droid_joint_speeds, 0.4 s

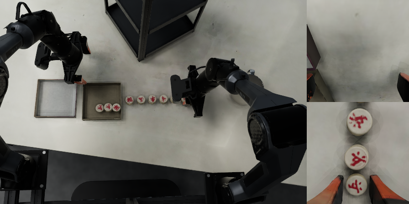R joints 13 110 -54 19 42 -98, 276 -155 14, -6 19 -98, 98 18 -3, 34. L joints -11 110 -65 -25 53 -84, 331 184 29, 2 -32 -95, 100 5 0, 100. Camera -2 0 858, 28 -6 -96, 11 -99 9

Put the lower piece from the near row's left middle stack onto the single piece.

[0.04, -0.16, -0.10, -0.07, 0.23, 0.16, 0.65, 0.00, 0.00, 0.00, 0.00, 0.00, 0.00, 0.00]
